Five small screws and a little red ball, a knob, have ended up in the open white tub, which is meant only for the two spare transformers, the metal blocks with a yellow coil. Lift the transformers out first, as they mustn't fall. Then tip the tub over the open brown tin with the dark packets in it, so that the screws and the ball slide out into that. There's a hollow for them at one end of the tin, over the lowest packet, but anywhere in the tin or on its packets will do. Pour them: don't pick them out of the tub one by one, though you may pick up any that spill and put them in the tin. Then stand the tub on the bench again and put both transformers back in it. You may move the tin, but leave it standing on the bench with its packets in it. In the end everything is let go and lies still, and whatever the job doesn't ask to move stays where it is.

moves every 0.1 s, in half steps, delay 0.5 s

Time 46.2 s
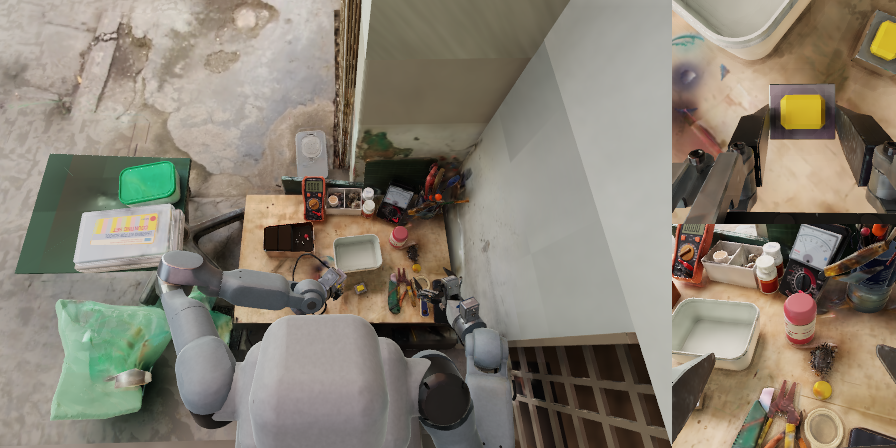C570 R576771312473558577594500533102e584722164 L507820311529591529572500431040e400721296

L511526573502522504490
L511542567502524502490
L499540544500516504490e540460531
L495544536500516504490e545456533
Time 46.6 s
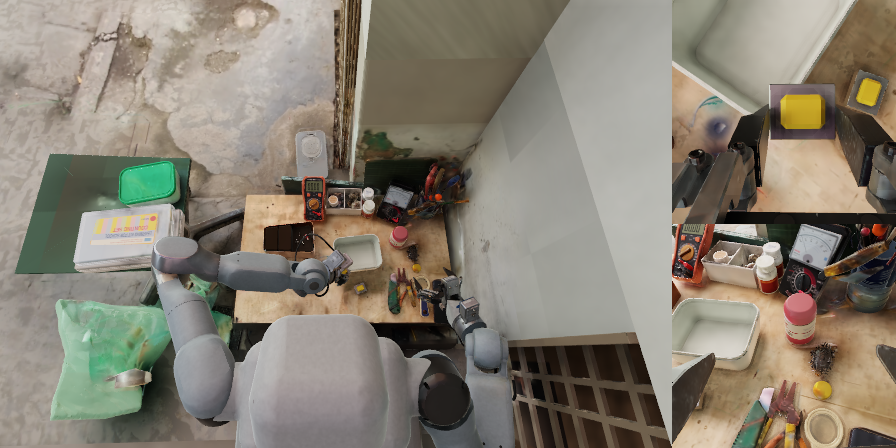C570 R576771312473558577594500533102e584722164 L513809322534591525562498422040e402711303

L500546532502522502490
L492540527502514504490
L493532519500512502490
L501530510500514500490e531484514
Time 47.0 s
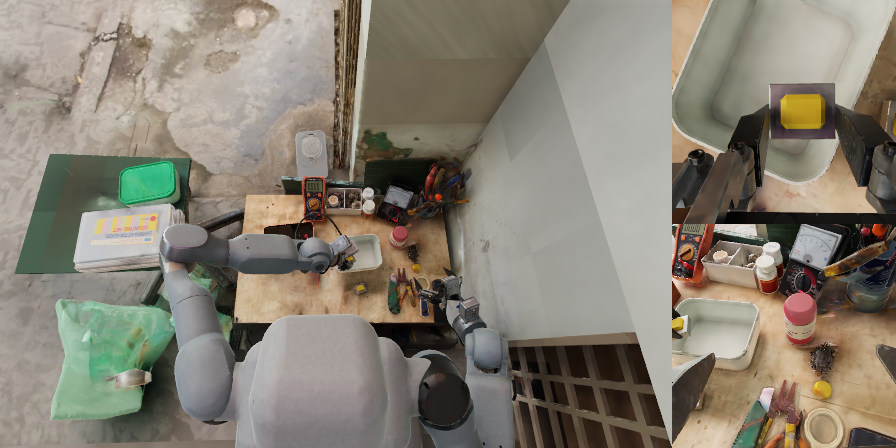C570 R576771312473558577594500533102e584722164 L517815333537591520549499413040e409705309

L495530512500510502490e531484514
L493518511500506502490
L495514510
L498514506
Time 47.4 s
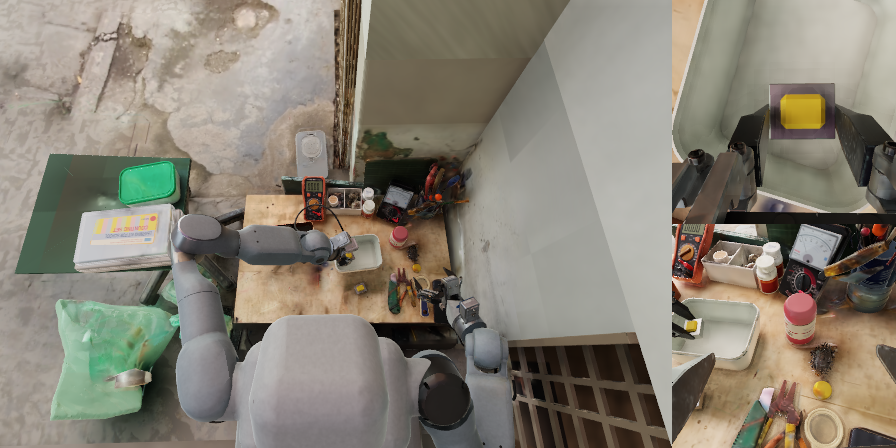C570 R576771312473558577594500533102e584722164 L518822337539591515537499407040e416701313

L500516502
L498516500
L498516500
L498512500
